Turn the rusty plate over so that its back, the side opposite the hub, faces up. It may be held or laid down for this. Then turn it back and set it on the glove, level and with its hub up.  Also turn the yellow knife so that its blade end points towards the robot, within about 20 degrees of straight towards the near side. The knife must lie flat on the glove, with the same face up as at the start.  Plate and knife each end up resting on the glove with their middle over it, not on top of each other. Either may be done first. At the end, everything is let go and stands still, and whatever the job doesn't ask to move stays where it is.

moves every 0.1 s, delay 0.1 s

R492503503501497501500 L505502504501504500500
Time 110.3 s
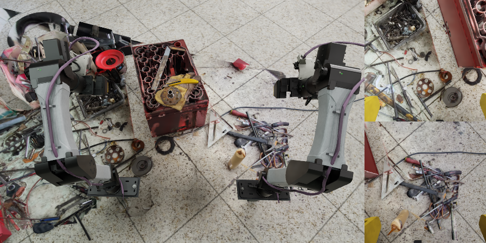C562 R597658366504588548600496497095 L415658371499588548600501500095

R483505505502494501500 L511505508501509499500
R465511510504486503493 L522510518502519498491
R450512514507481505493 L532514526503527497491
R436513518511476507491 L542518534504535496488
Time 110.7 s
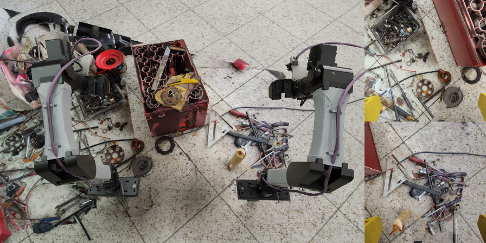C562 R589662368498588548600497509088 L420660373505588548599501488087

R427513523513472509494 L547519538506540496492
R421513527515470510491 L550518540507543495488
R419512529516469511493 L551517540508545495492
R418511530516469511490 L552516540509546494488
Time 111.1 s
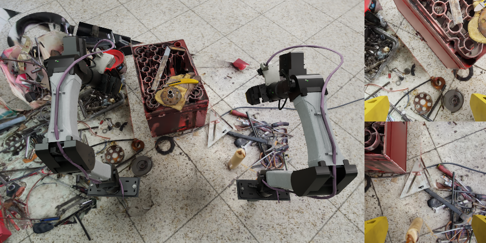C562 R565671373477583550592503538077 L433668384526587542587497451072

R418511531516468511494 L553514539510546494492
R417512533516467511491 L553509539511546493489
R416514531516466511494 L554507537511546492493
R415512529516466511491 L549506531510542492491
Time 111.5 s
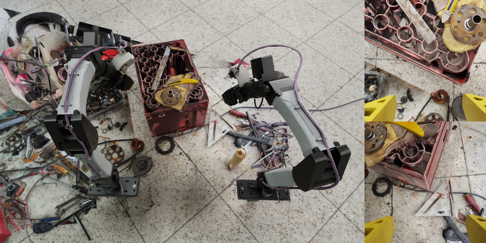C562 R541679382454575547576505565065 L447675397546584530559497419058

R414511528517465512494 L545507523507539493494
R414510526517465512490 L534504511504530494495
R415508525517465513493 L526501504502523494500
R423499523517468513493 L516499495500514495500
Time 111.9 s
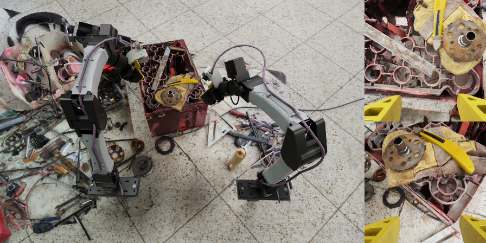C562 R516690389435568535550504586053 L457679406556580520531502405051

R431493520516471513500 L511498493499509495500
R448488513514477511500 L509498492498505495500
R462488507511482508500 L509498493498504495500
R477488501507488506500 L508498494498503495500
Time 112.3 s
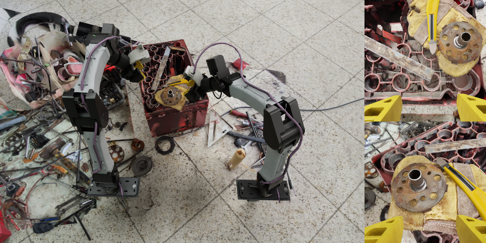C562 R500692395423559526530498595050 L458678405558580518526503403051

R485489499505492505500 L508498494497503496500
R490491498503494504500 L506499495497502496500
R491493498502495503500 L505499496498502498500
R492494498502495503500 L503500499
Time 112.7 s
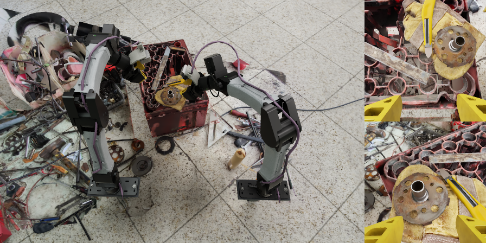C562 R498691396421557525527495596050 L460678404561578515524500403051

R492494498501496502500
R493495499501496502500
R495496499
R498500498
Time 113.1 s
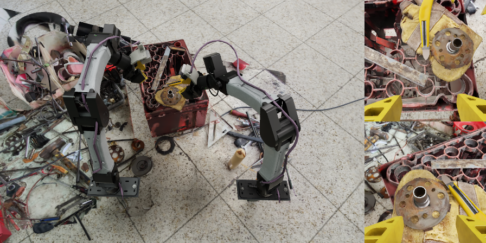C562 R496689396420555523524494597050 L460678404561578514523500403051

R500501499
R500502499
R501502500
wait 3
R492507499501499498500
R484513499503498496500
R475521500504496494495
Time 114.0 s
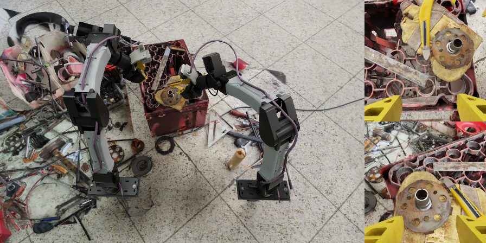C562 R495690395419554521522494597050 L460678404561578514523500403051

R470525503505496493495
R475524507505498494494
R481522509503499495500
R488518510502500496500
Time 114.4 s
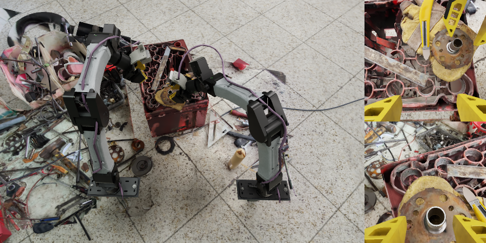C562 R485698394421559516514492599044 L460678404561578514523500403051

R490514511502501498500
R495508507502501498490
R498504505502502498490
R499499505502502499494
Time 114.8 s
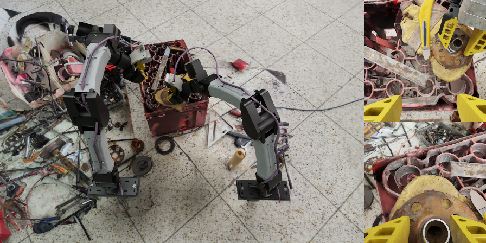C562 R482703395422560515513492599033 L460678404561578514523500403051

R500498505
R501500504
R501501504
R501501503501501499468
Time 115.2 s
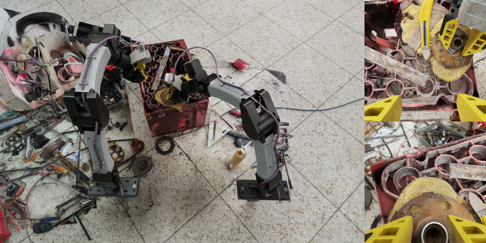C562 R481702396422560516514491599033 L460678404561578514523500403051

R500500503501501500468
R500501501500500500481
R500500501500500500481
R500500501500500500481
R500489501
R500478501
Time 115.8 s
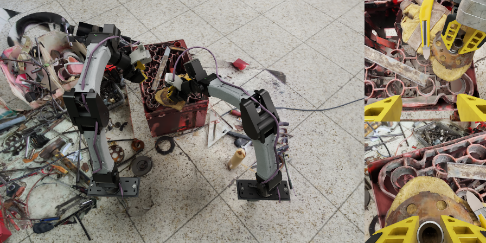C562 R481703396422561517514491599020 L460678404561578514523500403051

R509461500501501500490 L510503503
R518445498501502501490 L520507506
R543445495501504502490 L542515512
R565443493503507502490 L559522517
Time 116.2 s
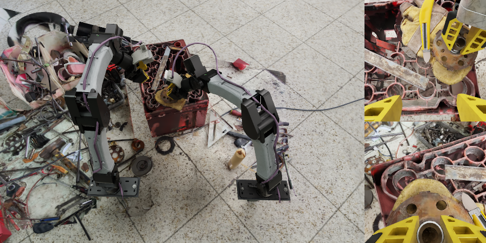C562 R483698396424564516515493599020 L464678404561578514522501402051

R582443494504509504490 L565526520
R586451492504509504490 L564527522499496499500
R576461488502506504490 L545519521500494499500
R567470484501503503490 L530508520502494499500
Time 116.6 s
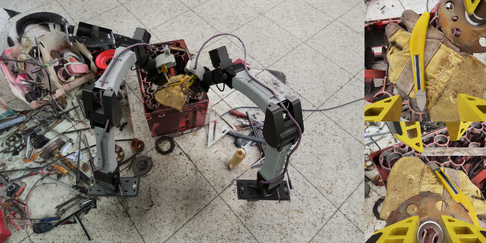C562 R508685398427563528528490595020 L485688407561579510518498402051

R547476483501500503490 L514499515503495499500
R533480483501499503490 L504495512503495499500
R515484484501497504490 L500496508502496499500
R505486484501496504490 L500498505
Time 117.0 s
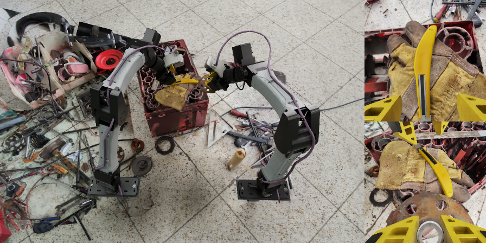C562 R525681397430564532534490593020 L491689410560579513521500402051

R501486486501496504490 L500498504
R500485487501496504490 L500498503
R500485488502497504490 L500499502
R500484489502497505490
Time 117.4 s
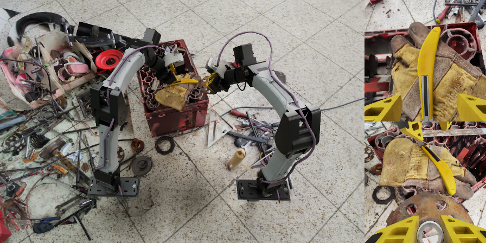C562 R525681396429564530532491594020 L491689411561578514523500403051

R500485491502498504490
R500489495502498503490
R501496498
R501502500
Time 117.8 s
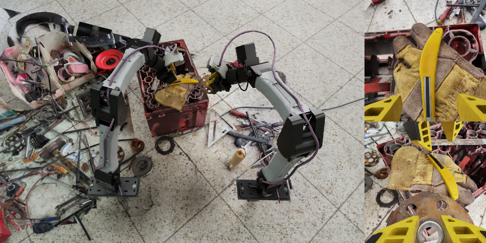C562 R524676393426560530530490595020 L491689412561578515523500403051

R501503501 L499498499
R501503501 L500497499
R501502501 L500497499
R501502501 L500497499
R500502501 L500497500
R500502501 L500497499
R500502501 L500498499
R500502501 L500498499
R500502501 L499498500
L499498500
L500498499
L500498499
L500498499
L500498500
L500498500
R499497506505499500490 L500498500
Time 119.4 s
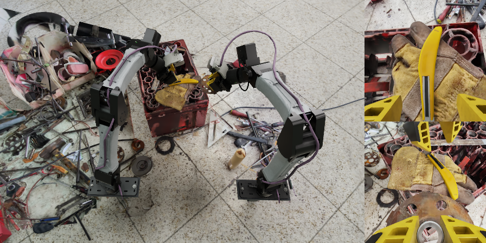C562 R525677393426560530530490595020 L491690411560578514523500403051

R497492511510498501490 L500498500
R495481522522495502490 L500498500
R493470532532493503490 L500498500
R492457540543491504490 L500498500
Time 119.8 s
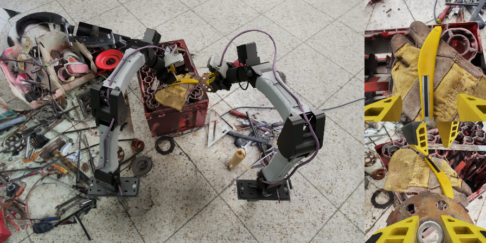C562 R524675396425557533528482594020 L491690411560578514523500403051

R491447543551490504490 L500498500
R491437540557489504490 L500498500
R492430536560489503490 L500498500
R494426529562490501490
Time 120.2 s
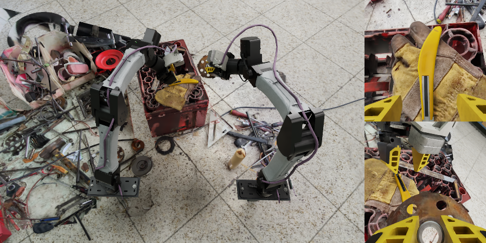C562 R522661408420535548520440577020 L491689411560578514523500403051

R497424524563492500490
R499422516564494499490 L508506503500503499500
R501419510565495499490 L516512506499506498500
R503418502566497499490 L525521509499509496500
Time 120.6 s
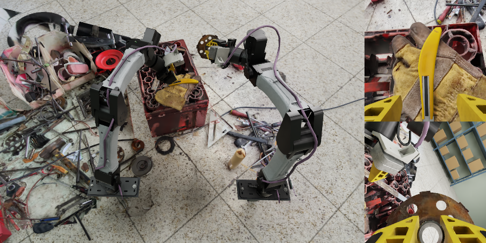C562 R521645413415509553513408537020 L492687412561578516523502403051

R505419496566499498490 L533535511497512495500
R507421489567502498490 L531550506492511497495
R509422483567503498490 L526552504491509498495
R511425476567505499490 L516544501492506499500
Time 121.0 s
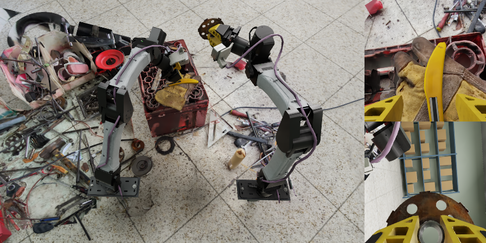C562 R522630413413486548510401490020 L499692415564576511515502401048

R512429471566507499490 L510535500493504499500
R513434465566509500490 L508529500494504499500
R514438461566510501490 L508529500494503500500
R515444457565511502490 L507528499494503500500
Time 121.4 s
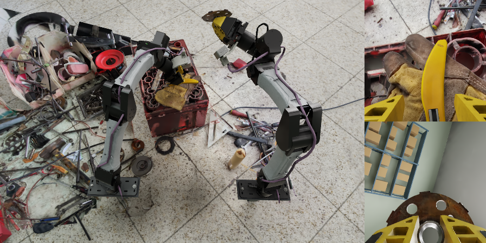C562 R524615406413465535506422438020 L500698416565576507513499401047

R516450455564512502490 L506527497494503500500
R515458455559512503490 L505524497494503500500
R514464457554512504490 L505524497494502500500
R512472465542510505490 L505523497494502500500
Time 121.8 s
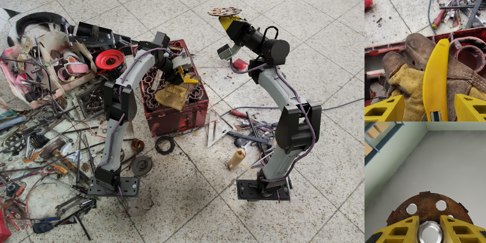C562 R527604393414451515499473404020 L501699416565576507512499401047

R510479474532508506490 L505524497494502500500
R509483485520506506490 L505522497495502500484
R507486493512505506490 L503514498496501500484
R507488498507504506490 L502504498499501500491
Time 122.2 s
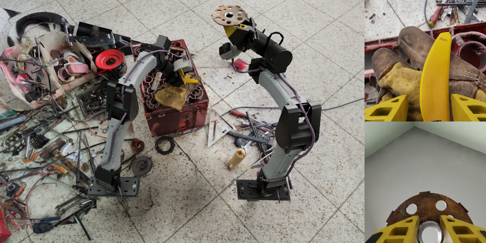C562 R528601387415448506495497400020 L502704415565576503511494401036

R506488501504503506490 L500503499
R506489502502503506490 L500503499
R506489503501503506490 L500502499
R506490503500503505490 L500502500499500500469
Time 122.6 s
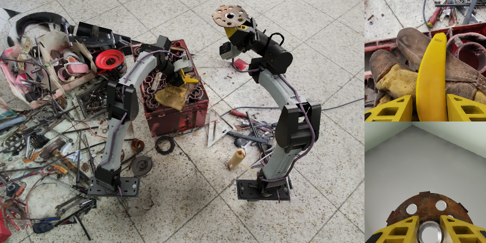C562 R528601386415448504494501400020 L502704415565576502510494401031

R505490503500502505490 L500502500499500500469
R504492503500502505490 L499503500499500501476
R503495502499501503490 L499502500500500501476
R501499502 L499502500500500501476
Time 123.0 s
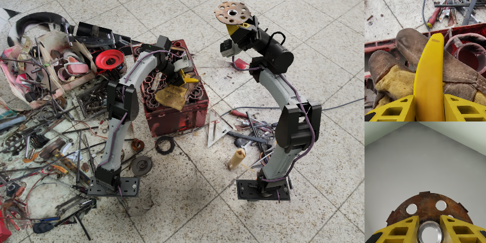C562 R530598386417444505492503400020 L502704415565576502510493401026

L499491498502500500490
R499502501 L499480497504500499490
R499502501 L499474495505500499490
R499502501 L499469494506500498490
R499502501 L499469495506500498490
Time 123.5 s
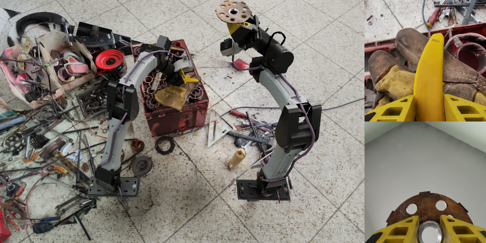C562 R530598386418443505492503400020 L502704415565576502510493401026

R499502501 L499470496506500498490
R499502501 L499472498506500498490
R499502500 L498472499506499498490
L497472499506499498490
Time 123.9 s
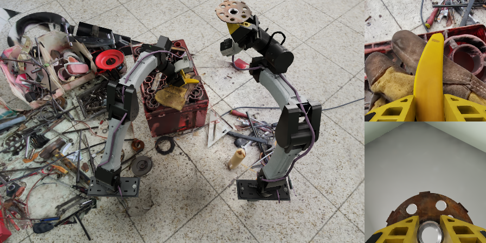C562 R530598386418444506492502400020 L503704414565576501509493401026

L497472499506499498490
L498472501506499498490
L499477502505499498490
L499487502503499499490
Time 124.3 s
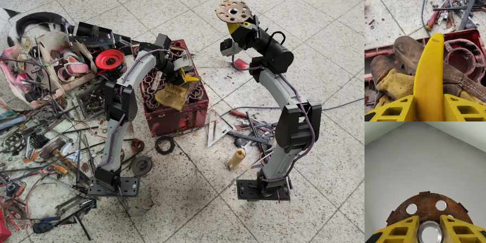C562 R530598386418444506492502400020 L502698413566575503509496401026

L499497503
L500502503
L500502502
L501502502
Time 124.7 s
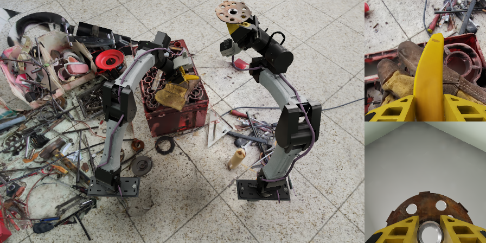C562 R530598387418444506492501400020 L502696413566575505510498400026

L501502502
L501502502
L500502502
L500502501
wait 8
L500502501499494500490
L500502502498488500490
